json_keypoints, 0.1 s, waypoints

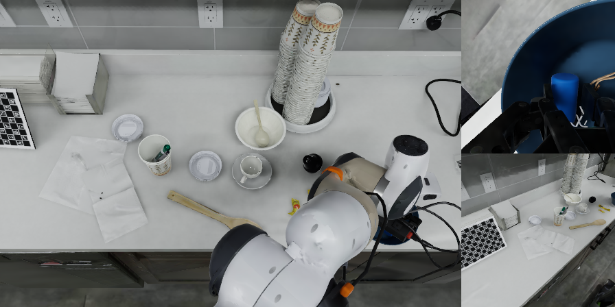R 435 -521 33, -23 -20 -95, 67 68 -30, 35. Camera 122 -73 1075, 46 -1 -89, 0 -100 1
{"arm": {"points": [462.8, -496.9, 146.9, 416.6, -539.4, 40.9, 453.5, -501.8, 24.2]}}

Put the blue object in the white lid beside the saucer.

{"arm": {"points": [460.8, -498.4, 138.3, 417.6, -542.6, 31.8, 454.6, -504.4, 15.4]}}
